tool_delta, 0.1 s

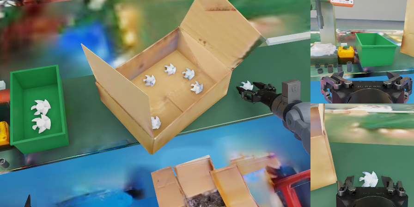R 386 834 597, -26 58 77, 95 0 32, 68. L -334 776 176, -8 31 95, 100 -3 9, 103. Camera 850, 5 85 52, 100 -6 0

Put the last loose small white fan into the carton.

R496503503499500500459
